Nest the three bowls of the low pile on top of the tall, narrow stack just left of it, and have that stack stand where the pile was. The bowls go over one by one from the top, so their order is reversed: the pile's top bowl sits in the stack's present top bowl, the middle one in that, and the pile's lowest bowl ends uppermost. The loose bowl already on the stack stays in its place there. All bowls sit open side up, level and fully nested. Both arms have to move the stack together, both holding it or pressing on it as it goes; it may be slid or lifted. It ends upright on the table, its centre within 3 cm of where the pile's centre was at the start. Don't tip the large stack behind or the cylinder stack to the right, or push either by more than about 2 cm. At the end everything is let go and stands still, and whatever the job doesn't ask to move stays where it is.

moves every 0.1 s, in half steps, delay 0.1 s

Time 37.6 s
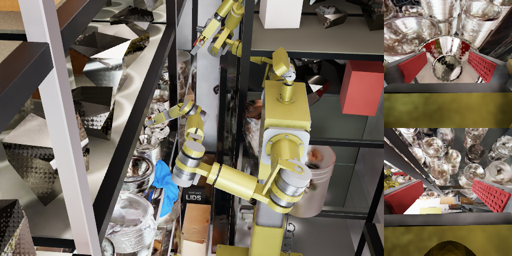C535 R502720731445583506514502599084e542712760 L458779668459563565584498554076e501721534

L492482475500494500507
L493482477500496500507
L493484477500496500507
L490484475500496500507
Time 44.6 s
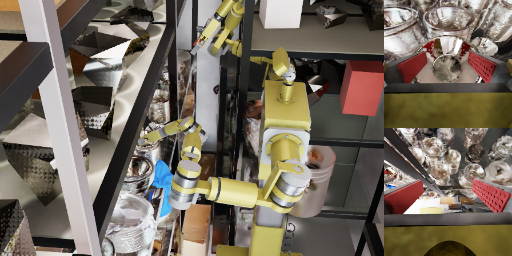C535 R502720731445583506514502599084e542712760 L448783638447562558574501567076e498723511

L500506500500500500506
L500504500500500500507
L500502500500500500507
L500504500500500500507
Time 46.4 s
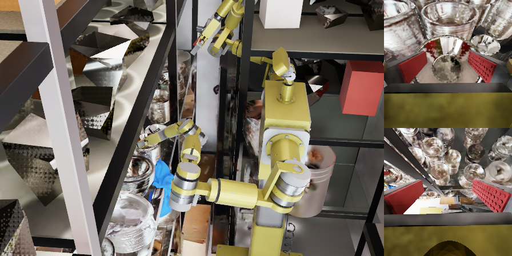C535 R502720731445583506514502599084e542712760 L448786638447563557574500567076e497725511

L500504500500500500506
L500500500500500500506
L500500500500500500506
L500500500500500500506
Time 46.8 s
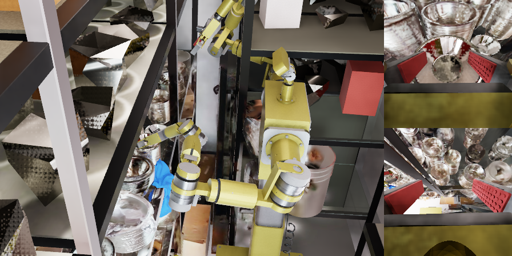C535 R502720731445583506514502599084e542712760 L448786638447562558574500567076e497725511

L500500500500500500506
L500500500500500500468
L500500500500500500468
L500500500500500500475
L500500500500500500494
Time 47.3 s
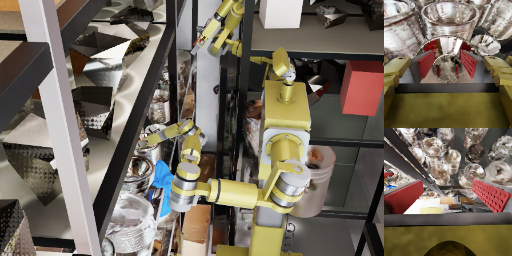C535 R502720731445583506514502599084e542712760 L448786638447562558574500567038e497725511

L500500500500500500506
hold
hold
hold
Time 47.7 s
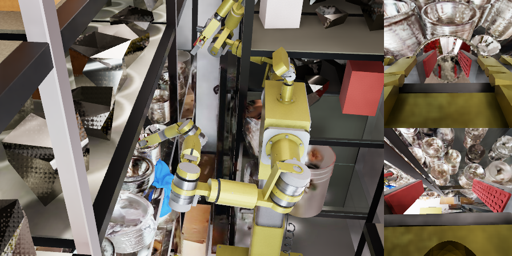C535 R502720731445583506514502599084e542712760 L448786638447562558574500567043e497725511

hold
L500488500
L500476500
L505456509
L508442517500504500500
L520434544500510502500
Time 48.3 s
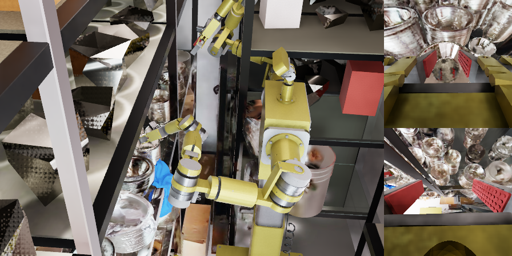C535 R502720731445583506514502599084e542712760 L449779639449563558575500566043e499720513

L531434566502512502500
L533448560500512500500
L524464545500512500500
L512480525502506500500
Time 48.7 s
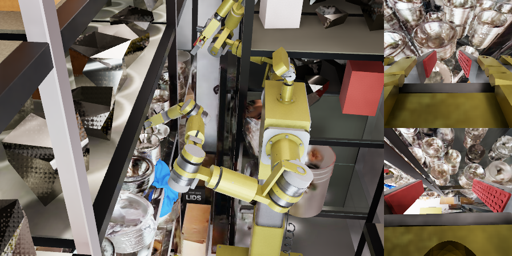C535 R502720731445583506514502599084e542712760 L455767651454563563581500559043e501714519

L501494506
hold
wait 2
L499508510e499504510
L496530541498504500500e500518540
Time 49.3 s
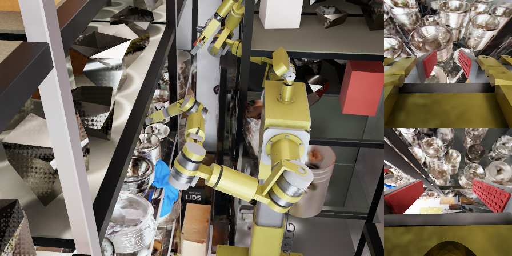C535 R502720731445583506514502599084e542712760 L456767653454562563581500559043e501714524

L494556576498506498500e502534572
L500578601499506496500e508550598
L510586614498510498500e517560609
L520582614500510500500e527564607
